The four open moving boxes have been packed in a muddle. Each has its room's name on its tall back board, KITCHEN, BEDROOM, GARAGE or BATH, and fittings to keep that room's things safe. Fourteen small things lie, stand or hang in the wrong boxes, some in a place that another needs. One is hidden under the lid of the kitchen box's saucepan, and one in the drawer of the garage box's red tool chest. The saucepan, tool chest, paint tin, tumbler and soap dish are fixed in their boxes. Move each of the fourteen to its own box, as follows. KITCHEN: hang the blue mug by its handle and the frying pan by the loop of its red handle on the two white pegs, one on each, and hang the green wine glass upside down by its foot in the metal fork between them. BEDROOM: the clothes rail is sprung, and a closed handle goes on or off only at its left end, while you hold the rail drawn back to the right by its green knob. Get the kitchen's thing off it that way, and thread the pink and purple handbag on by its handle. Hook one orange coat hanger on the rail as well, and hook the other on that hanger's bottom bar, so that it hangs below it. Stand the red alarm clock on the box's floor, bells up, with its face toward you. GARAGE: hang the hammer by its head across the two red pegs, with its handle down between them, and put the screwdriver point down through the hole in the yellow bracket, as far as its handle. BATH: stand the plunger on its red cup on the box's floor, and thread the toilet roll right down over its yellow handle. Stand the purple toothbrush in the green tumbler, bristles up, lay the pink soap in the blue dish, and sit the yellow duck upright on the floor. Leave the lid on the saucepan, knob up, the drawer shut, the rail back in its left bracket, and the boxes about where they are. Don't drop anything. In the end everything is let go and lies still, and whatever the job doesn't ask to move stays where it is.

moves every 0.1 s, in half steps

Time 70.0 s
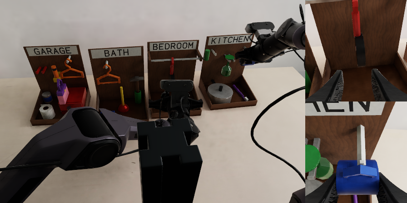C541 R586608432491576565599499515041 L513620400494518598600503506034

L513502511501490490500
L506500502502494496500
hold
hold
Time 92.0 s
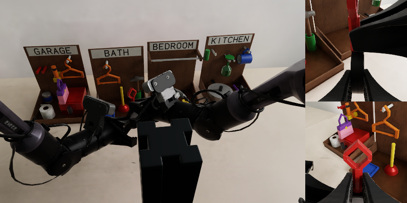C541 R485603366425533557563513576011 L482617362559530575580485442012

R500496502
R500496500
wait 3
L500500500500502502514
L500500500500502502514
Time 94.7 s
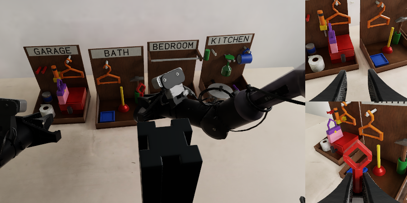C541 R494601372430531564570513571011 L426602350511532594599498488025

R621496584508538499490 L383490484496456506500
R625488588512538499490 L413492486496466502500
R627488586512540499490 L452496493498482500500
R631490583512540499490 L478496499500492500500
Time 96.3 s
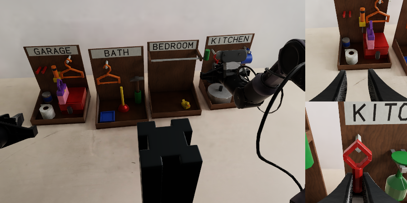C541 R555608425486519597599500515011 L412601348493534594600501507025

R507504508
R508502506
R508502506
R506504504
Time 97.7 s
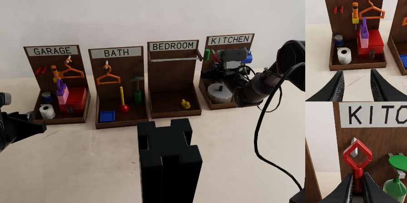C541 R557607427487517598599499514011 L416606354497540592600498504031

R494504508 L542584597480502495500
R494508502 L542592603482498499500
R492508499 L542590603490496503500
R492508499 L540588601494494506500
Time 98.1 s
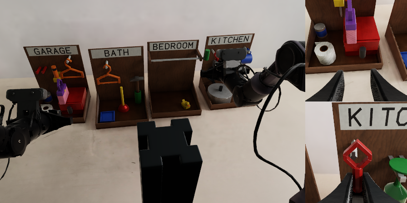C541 R556607428487516598599499514011 L424621371498549587600498504031

R492508497 L527570578498492506500
R494508498 L514550557500492504500
R494508498 L504526528500494502500
R494506498 L499512512
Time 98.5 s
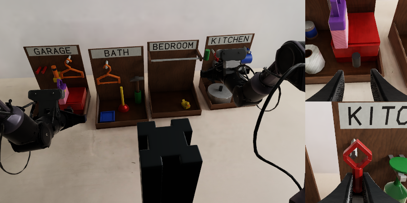C541 R556608428487517598599499514011 L426629381494549587600500507031

R494504498 L500506502
R496504498 L500504498
L500504498
L498504498
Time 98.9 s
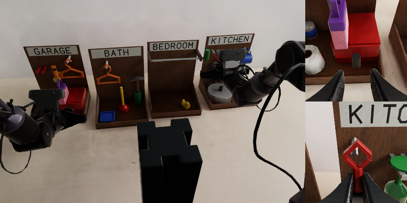C541 R556608428486517598599499514011 L426629381493550587600500508031

L500504498
L500504498
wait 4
R496500500 L493510518
R490500499 L486520533500498498500
R492500499 L487528549
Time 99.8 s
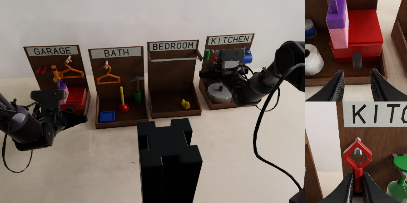C541 R555608428485517597599499515011 L426632383493550586600501508031

R500500500 L488528555500500500500
R504500500 L495522546
R508500501 L500516534
R508500501 L501508520
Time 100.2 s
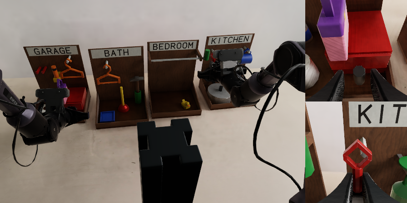C541 R554608428485517597599499516011 L425636390493550586600501508031

R508500501 L501502510
R508500501 L500498504
R506500500
R506500500 L500502500498500498475
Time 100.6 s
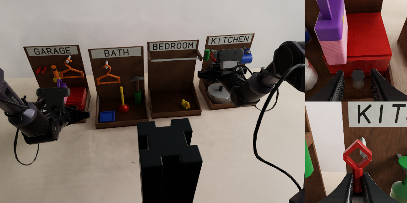C541 R554608428485517597599499516011 L425636391493549587600501508025

R506500500 L500502502498500498475
L500502502498500500488
L498502500498500500495
L498500500500500500494
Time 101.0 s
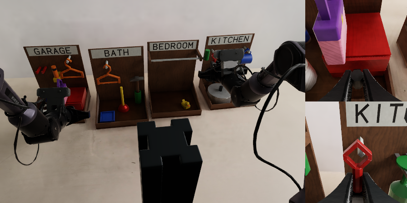C541 R554608428485518597599499515011 L425636391493549587600501508013

L498502500498500498494
hold
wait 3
L505496486500500500490
L510490473502500500490
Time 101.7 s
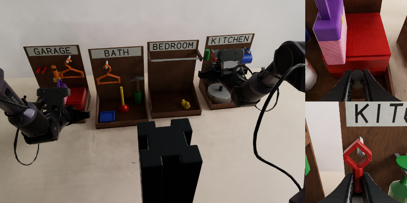C541 R555608428485518597599499515011 L425636391493549587600501508013

L507492456
L505494446
L506494442
L506494442
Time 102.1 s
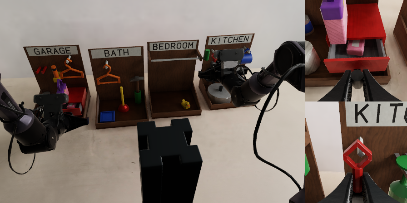C541 R555608428485518597599499515010 L426636383493550587600501508013

L506494442
L506494442
L503496454500500500490
L502498464
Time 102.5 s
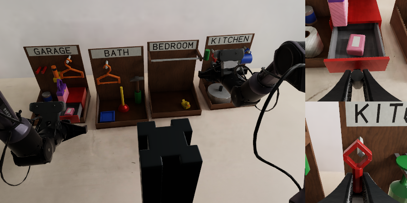C541 R555608428485518597599499515010 L427636375493550587600501508013

L501500480
L501502490
L500502494
L500500494
L500500494500502500520
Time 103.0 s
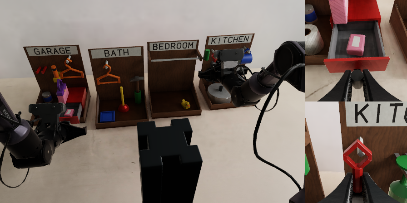C541 R555608428485518597599499515010 L427635374493550587600501508015

L500500494500502500520
L500500494500500500514
L500500496
hold
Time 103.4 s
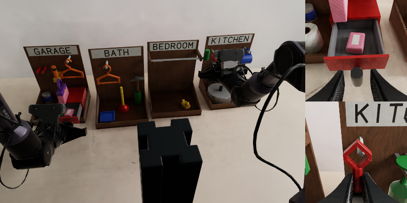C541 R555608428485518597599499515010 L427636374493550586600501508031

hold
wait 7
R506500500 L501502490496500500500
R512500501 L501502480494502502500
R508500501 L502490466492502499500
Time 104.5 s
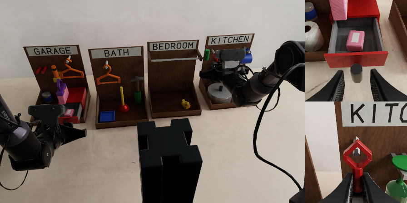C541 R556608428487518598599499514010 L427635372493550586600501508031

R498500500 L503478456492500497500
R492500499 L500462476489500489500
R490500499 L496454502485502485500
R490500499 L495454518475506484507
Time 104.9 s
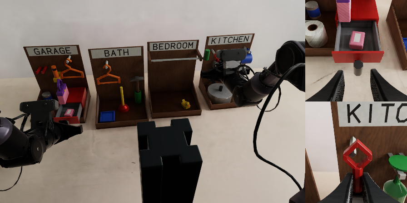C541 R557608428487518598599499513010 L427629368496555583599494509033

R490500499 L494456526469510488507
R490500499 L496464528462514496500
R490500499 L494472528458516499500
R490500499 L494492530449520507500
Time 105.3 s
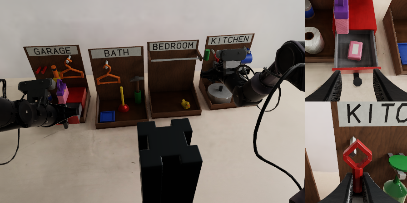C541 R557608428487518598599499513010 L426623374503570571599490505037

R492500499 L492508530441522510500
R496500500 L490518529437522516500
L488522527437522520500
L491514517451516515500
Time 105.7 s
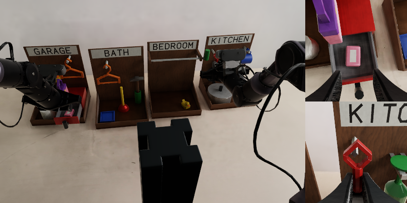C541 R556608428486518597599499514010 L426623380506589546600497494037

L489506509463512512500
L490502501478506507500
L490502497488504505500
L490502497494504504500
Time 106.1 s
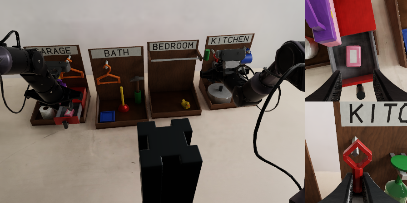C541 R556608428486518597599499514010 L426624381505593536600498492037

L490502497496502504500
L492500497496502504500
L492500497
L492500499
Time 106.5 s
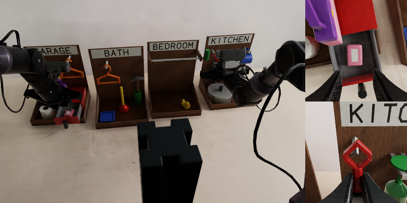C541 R556608428486518597599499514010 L425624381504594535600499491037

L494500500
hold
hold
hold
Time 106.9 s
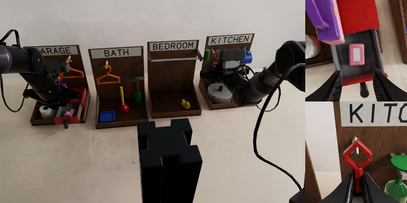C541 R556608428486518597599499514010 L425624381504594534600499491037

hold
R495500510 L501516512504502500500
R491498517 L502532524506502500500
R488498531 L504548532506502500500
R489500541 L504556534506500500500
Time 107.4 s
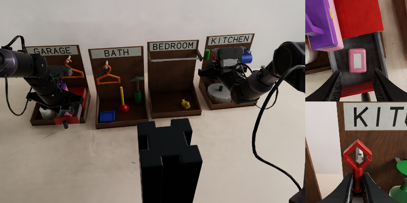C541 R554608431485517597599499515010 L425630383503594534600500490037

R498502532 L506546526
R505502518 L507532518502500498500
R506502506 L503516510
R504502504 L502506504
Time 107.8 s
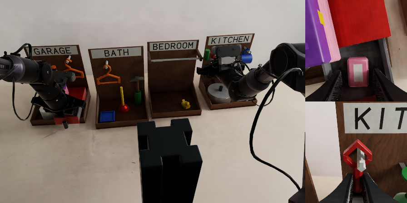C541 R554608433485518597599498515010 L425635385503594534599500489037

R504504504 L502504502
R504506504502502500490 L502504502
R504512504 L502504502502500500476
R502514504 L502504502502498500476
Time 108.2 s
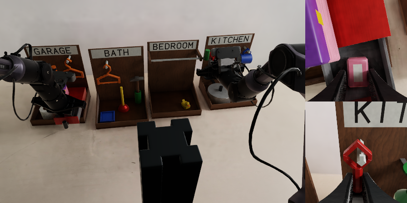C541 R554610433485518597599499515010 L425635385503594534599501489025

R502506504 L502502502502498500487
L502502500500498500491
L500502498500498500491
L500502498500500500491
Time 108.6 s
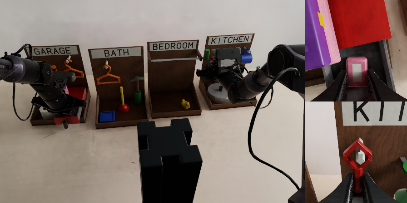C541 R554610434485517597599499515010 L425635386503594534599500490023

L498486496
L499474492
L499474492
L501466492
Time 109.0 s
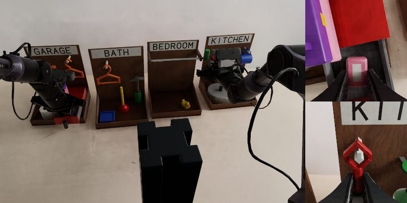C541 R554610434486517598599499515010 L425634385503594534599500490023

L500464494
L500462496
L500462500
L500468502
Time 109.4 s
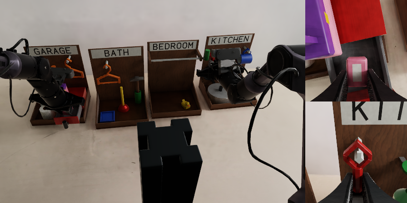C541 R554610434486517598599499515010 L425631384503594533599500490023

L500468504
L500466506
L499464508
L502466506
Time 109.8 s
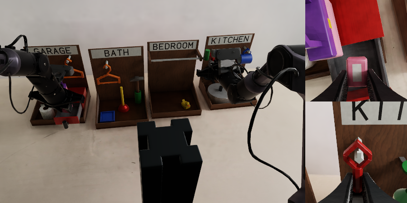C541 R554610434486517598599499515010 L425629385503594533599500490023

L502472504
L500476502
L500480502
L500480502
L500480502
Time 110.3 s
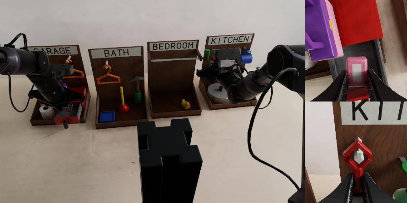C541 R554610434486517598599499514010 L425628385503594533599500489023

L500480502
L500482502
L500490502
L500496502
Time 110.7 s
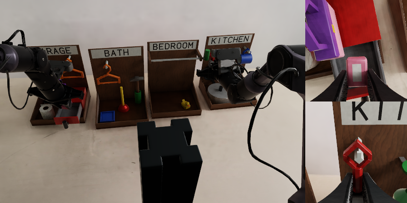C541 R554610434486517598599499514010 L425626385503594534599500489023

hold
hold
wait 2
R500500500498500500519 L522502497
R500500500498500500519 L546502495
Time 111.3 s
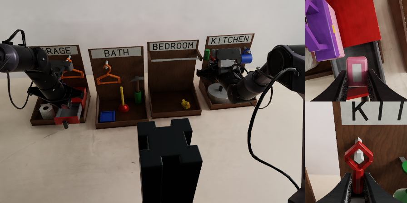C541 R554610434486517598599499514020 L426625385503594534599501489023

R500500500498500500514 L581506489496494498490
L609510487496492498490
R505498486 L623510488496488496490
R508492474 L629514490498486498490
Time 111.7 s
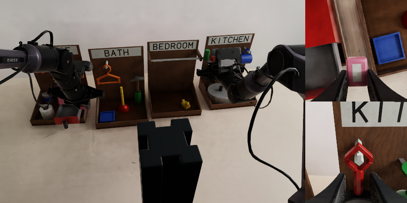C541 R554610433486517598599499514028 L443625384503594534600500493023

R513492451 L606536505496478500490
R520492435498502500500 L585556517496470500490
R526496436488504497500 L546556525496470500490
R528498444478506493500 L518548525498472500490
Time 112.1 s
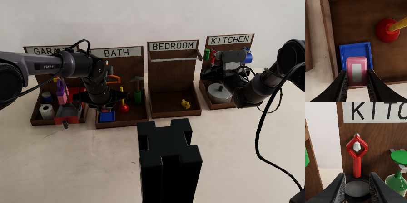C541 R556608424487520597599499514028 L457631387498594534600499507023

R529508460463508490500 L503528516498482502490
R528526468449508485500 L499516508498490502490
R532550470437508486500 L500512500
R532560472431508488500 L502512496
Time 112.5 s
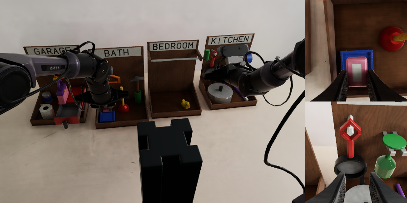C541 R559611420492546589599494512028 L457632389496594534599500512023

R530554472430506492500 L502512496
R530544470432504494500 L502512496
R530538468434502498500 L502510496
R528536466434500500500 L502506496
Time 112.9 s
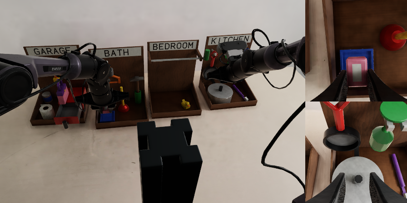C541 R563616417495574567599495512028 L457634388496594533599500513023

R516532473446498503500
R505528478460496501500
R501522484476496500500
R503518490486500501500
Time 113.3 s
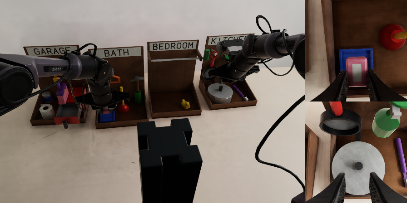C541 R563618415494585552599498515028 L457634388496594533599500513023

R506514492492502501500
R506512492494502502500
R506512492494502502500
R506510492
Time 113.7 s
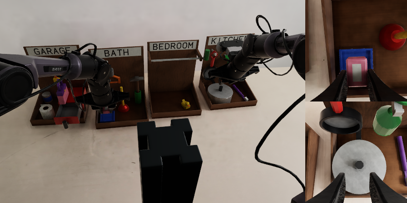C541 R563618415493586551599499515028 L457634388496594533599500513023

R506510494
R504506496
hold
hold
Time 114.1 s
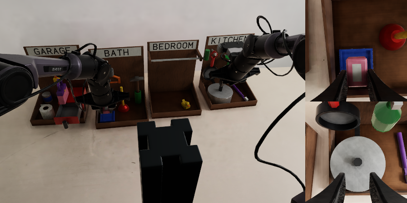C541 R564619414493587550599499515028 L457634388496594533599500513023

hold
R501512514502500500500 L500520500
R500526530506500498500 L500536500502500498490
R498542538 L500542500
R495544540 L500536502502500498490
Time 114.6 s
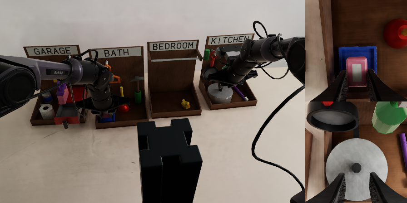C541 R564625417494587549599499514028 L457639387495595532599501513023

R494530532 L500520506
R492520524504500500500 L502508506
R489516517502498500500 L502502506
R491508511 L502500506
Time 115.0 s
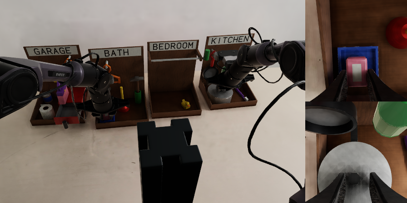C541 R564630420494587549599499514028 L457640387495595532599501513023

R494504506502500500500 L502500506
R496498506 L502502506
R494496506 L500502504
R494496506502498500478
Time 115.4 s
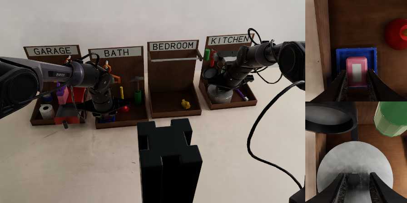C541 R564631420494587549599499514022 L457640388496594533599500513023

R494496506502498500478
R496496504502500500489
R500498504502500500493
R500498502502500500493
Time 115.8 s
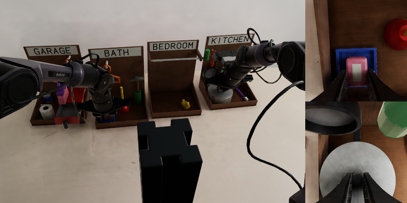C541 R563631420493587549599499515013 L457640388496594533599500513023

R500498502502500500493
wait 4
R500490500
R500484500
R500480498
R500474496
R500470496
R500470500
R500472502
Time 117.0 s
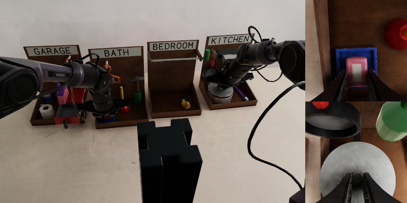C541 R563628420493586550599499515013 L457640388496594533599500513023

R500478500
R500480498
R500484498
R500484498
